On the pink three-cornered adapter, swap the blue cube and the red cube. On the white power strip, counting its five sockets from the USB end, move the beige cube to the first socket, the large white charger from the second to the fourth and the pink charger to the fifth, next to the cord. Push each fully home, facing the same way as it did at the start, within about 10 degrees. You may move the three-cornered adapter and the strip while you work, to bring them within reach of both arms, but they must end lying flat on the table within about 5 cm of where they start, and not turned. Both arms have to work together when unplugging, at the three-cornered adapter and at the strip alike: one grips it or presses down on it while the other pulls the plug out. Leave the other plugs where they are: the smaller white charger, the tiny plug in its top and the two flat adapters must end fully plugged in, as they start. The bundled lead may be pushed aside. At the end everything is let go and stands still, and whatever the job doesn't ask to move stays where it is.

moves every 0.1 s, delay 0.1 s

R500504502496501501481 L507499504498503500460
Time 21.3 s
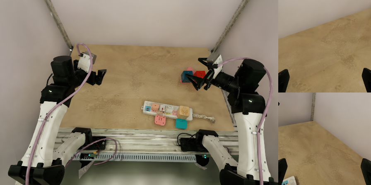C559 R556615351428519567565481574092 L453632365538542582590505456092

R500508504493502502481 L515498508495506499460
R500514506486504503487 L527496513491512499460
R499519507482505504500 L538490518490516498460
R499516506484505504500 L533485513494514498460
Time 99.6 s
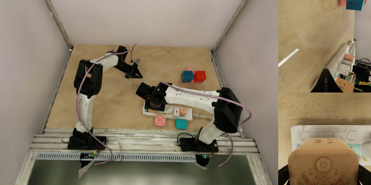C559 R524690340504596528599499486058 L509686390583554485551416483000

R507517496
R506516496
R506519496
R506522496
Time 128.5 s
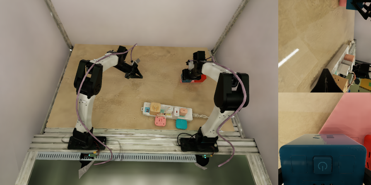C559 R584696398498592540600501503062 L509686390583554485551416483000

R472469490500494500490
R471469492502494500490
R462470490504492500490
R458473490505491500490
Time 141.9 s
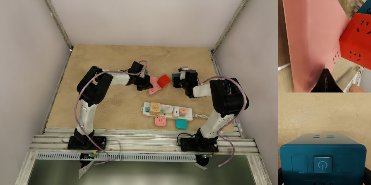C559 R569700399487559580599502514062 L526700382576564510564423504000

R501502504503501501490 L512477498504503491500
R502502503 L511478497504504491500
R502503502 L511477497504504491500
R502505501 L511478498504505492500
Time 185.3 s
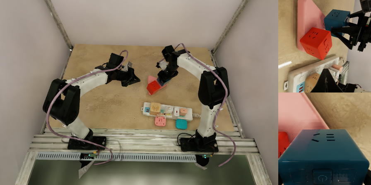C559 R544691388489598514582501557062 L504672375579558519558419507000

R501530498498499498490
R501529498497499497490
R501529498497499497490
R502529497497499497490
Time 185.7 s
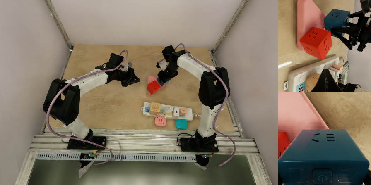C559 R543691388489598515582501557062 L504672375579558519558419507000

R502529497497499497490
R502529497497499497490
R502529496496499497490
R502529496496499497490
R502529496496499497490
R502529496496499497490
R502529496496499497490
R502529496496499497490
R500500500500500500490
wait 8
R501493499
R502485498
R500483495497499499490
R498481491495498498490
R499488491495498498490
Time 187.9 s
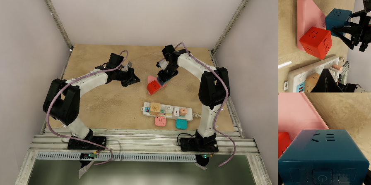C559 R543689389489598516582501557062 L504672375579558519558419507000

R502500490495499498490
R505506490495499498490
R506507493495500498490
R506508493496500498490
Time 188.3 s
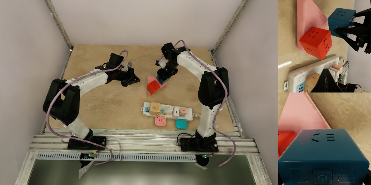C559 R542687388489598515582501558062 L504672375579558519558419507000

R506508493496500498490
R506506493496500498490
R506505493497500499490
R506505493497500499490
R506505493497500499490
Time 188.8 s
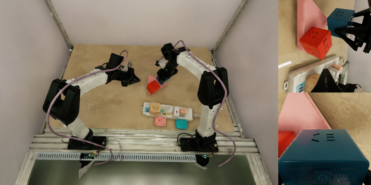C559 R542688388489598514582501558062 L504672375579558519558419507000

R505504494497500499490
R505503495
R504501496
R503501496
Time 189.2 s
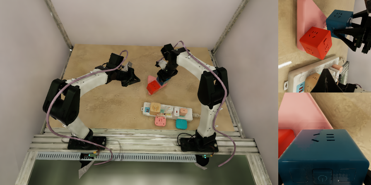C559 R542689387490599513582501558062 L504672375579558519558419507000

R502500497
R501500498
hold
hold
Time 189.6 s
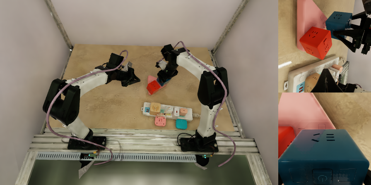C559 R543689386490599511582502558062 L504672375579558519558419507000

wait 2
R501500501
R501501501
R502502502
R502503502
R502503503
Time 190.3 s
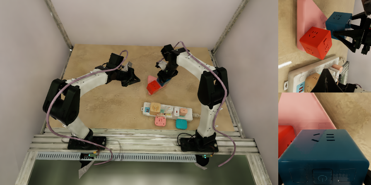C559 R543689386490599511581502558062 L504672375579558519558419507000

R503504503
R503504504
R504505504
R503504505
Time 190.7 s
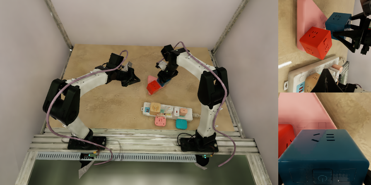C559 R543690386491599510581502559062 L504672375579558519558419507000

R502504505
R501503506
R501503505
R501502505
R501503505
R500502506
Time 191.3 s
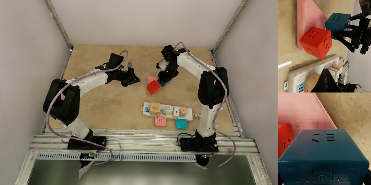C559 R544690386491599510581502559062 L504672375579558519558419507000

R500502505
R499501503
hold
hold
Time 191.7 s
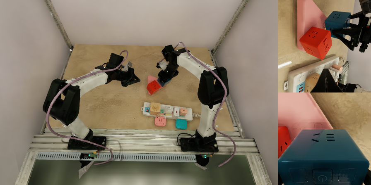C559 R544691387490599511581501558062 L504672375579558519558419507000

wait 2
R499499499
hold
R498499499
R498499498
R497499498
R497499498
R497499498
R498499498
R498499498
R499499499
R498499498
R499499499
R499501499
R500502499
R499503499
R499504499
R499504500
R499505500
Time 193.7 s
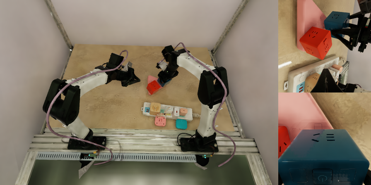C559 R544691387491599511581501558062 L504672375579558519558419507000

R499507500
R499509500
R498513501501500499490
R498515501
R498512502
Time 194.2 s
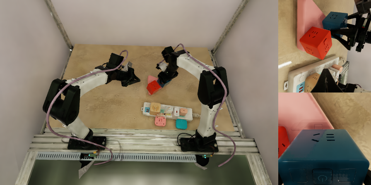C559 R544693387490599511581502558062 L504672375579558519558419507000

R497512502
R497512502
R497512501
R497514501
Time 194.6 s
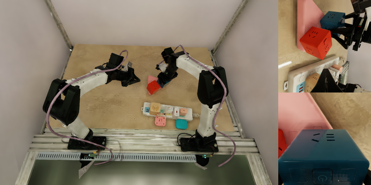C559 R544695387490599511581502558062 L504672375579558519558419507000

R497515501
R497514501
R498514501
R498513501
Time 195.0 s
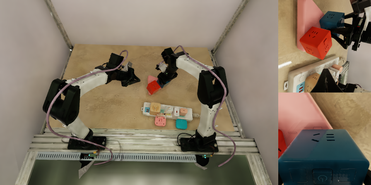C559 R544695387490599512581502558062 L504672375579558519558419507000

R498512502
R498509501
R498509501
R498509501
R498509501
R498509501
R498509501
R498509501
R498509501
R498509501
R498509501
R498499501
R498489501
R506479503500502499490
R513468504500504499490
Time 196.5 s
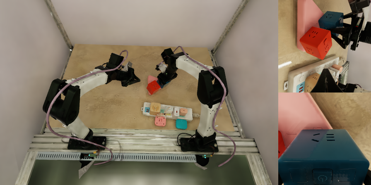C559 R544696387490599511581502558062 L504672375579558519558419507000

R527470507501508499490
R537474510502511500490
R544479511503513501490
R547479512503514501490
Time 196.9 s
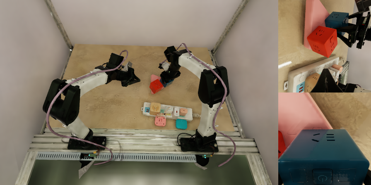C559 R550693388493599509585501553062 L504672375579558519558419507000

R545479510504514501490
R540479507504512501490
R541479506504512501490
R543479506504513501490
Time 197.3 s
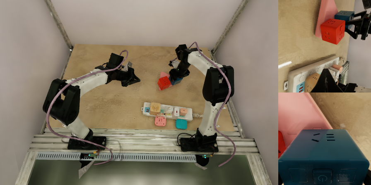C559 R565694392495599510591500541062 L504672375579558519558419507000

R542478506505513501490
R544478507505513501490
R544478507505513501490
R541478507505512501490
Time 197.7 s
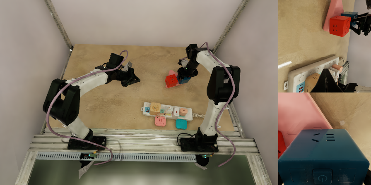C559 R578694394497599510596500528062 L504672375579558519558419507000

R542478509505513501490
R542478511505513500490
R540478513505512500490
R537482515505511500490
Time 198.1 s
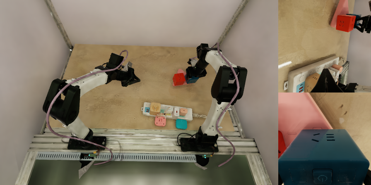C559 R591692394498599511599500515062 L504672375579558519558419507000

R533490513503510500490
R527496509502509500490
R517496507501506501490
R509497506502504500490
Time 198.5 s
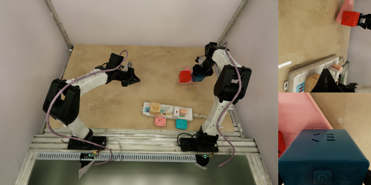C559 R601692397500599512600500506062 L504672375579558519558419507000

R504497507503502500490
R502499508504501500490
R502499508504501500490
R502503507504501500490
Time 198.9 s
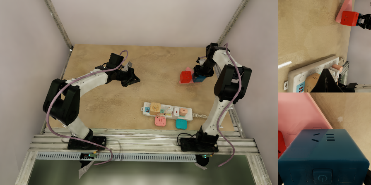C559 R602694397500599512600500504062 L504672375579558519558419507000

R502505505503501500490
R502505505
R502503505
R502503505
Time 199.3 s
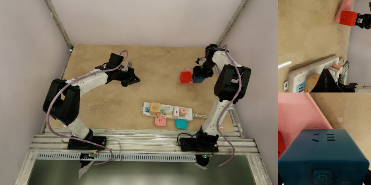C559 R603695397500599513600499504062 L504672375579558519558419507000

R501504504
R502504503
R501503503
R501503503
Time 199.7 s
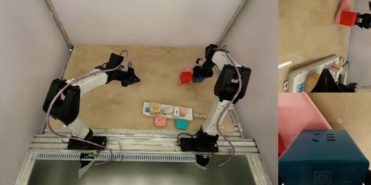C559 R603696398500599514600499504062 L504672375579558519558419507000

R501503502
R501503502
R501502502
R501503502
R501502502
R501502502
R501502502
R501502502
R501502502
R501502501
R501502501
R501502501
R501502501
R501502501500500500514
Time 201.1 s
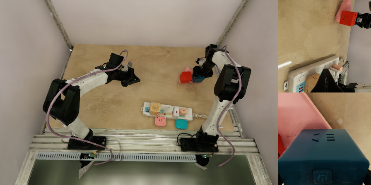C559 R603696398500599514600500503062 L504672375579558519558419507000

R501501500500500500514
R501501500500500500514
R500500498
R500491494
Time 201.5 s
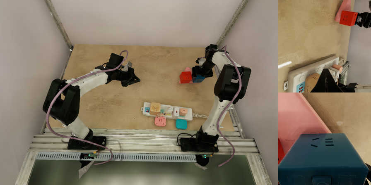C559 R603696399500599517600499503075 L504672375579558519558419507000

R499482492
R499465490
R499448490498498500500
R500435492500497500500
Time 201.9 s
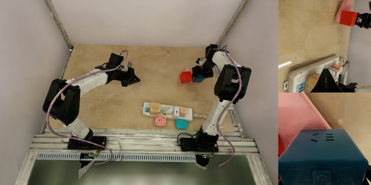C559 R603695398500599514600500503075 L504672375579558519558419507000

R500430491500495501500
R499439488499494501500
R498448486498494501500
R496465484497494501500
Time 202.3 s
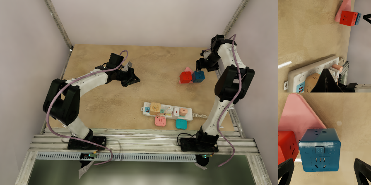C559 R604680400500599517600500504075 L504672375579558519558419507000

R495477484496495501500
R496485487497496501500
R497486490498497501500
R497485493
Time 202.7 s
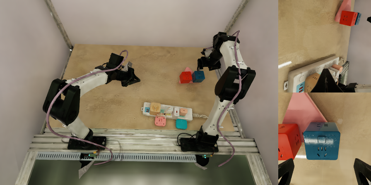C559 R604676398499599514600501506075 L504672375579558519558419507000

R498485494
R498487496
R498490496
R499493497
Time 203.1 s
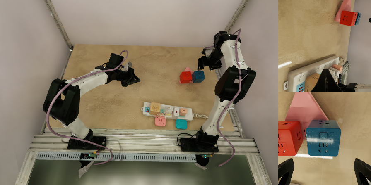C559 R603674397498599513600501508075 L504672375579558519558419507000

R499494499
R500495500
R500495501
R500495501
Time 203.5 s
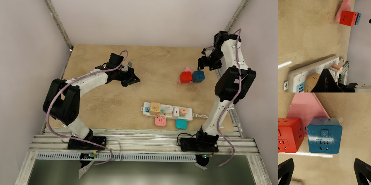C559 R603673396497599512600502509075 L504672375579558519558419507000

R500497501
hold
R500501502
R500502502
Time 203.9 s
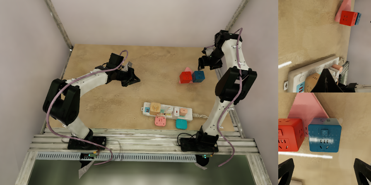C559 R603672396498599513600501509075 L504672375579558519558419507000

R500502502
R500502502
R500502502
R500502502
R500502502
R501502502
R501502501 L500500500500500500540
R500502501 L500500500500500500540
L500500500500500500540
L500500500500500500540
L500500500500500500540
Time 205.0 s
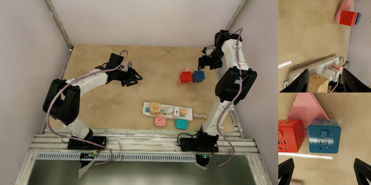C559 R603672396498599514600501509075 L504672375579558519558419507050

L500500500500500500533
L500500500500500500513
L500500500500500500507
hold
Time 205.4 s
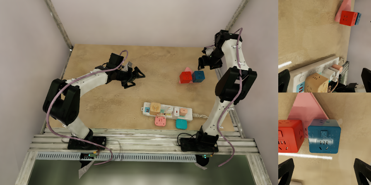C559 R603672396498599514600501509075 L504672375579558519558419507091

hold
hold
hold
hold
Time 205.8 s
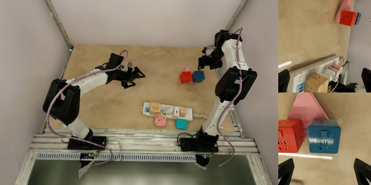C559 R603672396498599514600501509075 L504672375579558519558419507091

hold
hold
hold
hold
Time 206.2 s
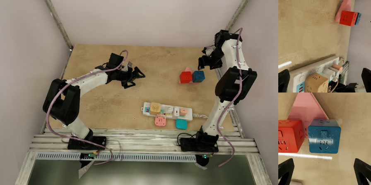C559 R603672396498599514600501509075 L504672375579558519558419507091

hold
hold
hold
hold
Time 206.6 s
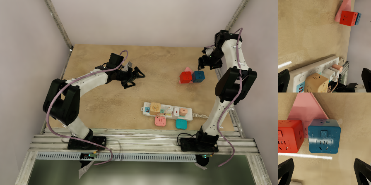C559 R603672396498599514600501509075 L504672375579558519558419507091

hold
hold
hold
hold
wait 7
done
